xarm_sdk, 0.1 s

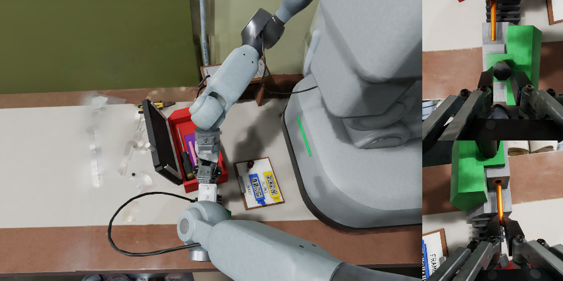R 379 153 121, 7 54 -84, 99 -13 0, 7. L 380 248 149, -2 -25 -97, -99 12 -1, 20. Camera 379 439 911, -3 -54 -84, -100 8 -1
right.set_servo_cartesian([379.1, 153.4, 121.0, -179.8, -33.3, 82.2])
right.set_gripper_position(57)
left.set_servo_cartesian([380.4, 247.6, 148.8, -179.3, -14.7, -97.1])
left.set_gripper_position(167)

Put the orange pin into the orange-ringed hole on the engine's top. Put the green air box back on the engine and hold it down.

right.set_servo_cartesian([379.7, 156.4, 121.9, -180.0, -33.4, 82.4])
right.set_gripper_position(0)
left.set_servo_cartesian([380.4, 247.7, 145.7, -179.3, -14.6, -97.1])
left.set_gripper_position(0)
